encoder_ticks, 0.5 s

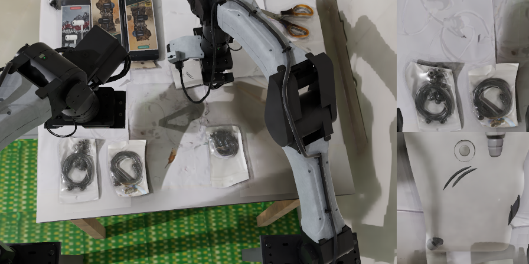R joints 25 141 123 -75 0 -72, 422 -114 36, -4 -2 -100, 99 13 -4, 96. L joints -38 93 79 -68 -5 -37, 259 130 152, 16 0 -99, -1 -100 0, 89. Camera 2 -5 849, 31 -9 -95, -3 -100 8
2333,3654,3450,1197,2049,1226,96,1619,3104,2941,1269,1987,1626,89

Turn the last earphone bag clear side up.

2329,3651,3408,1255,2050,1220,96,1619,3104,2941,1269,1987,1626,90
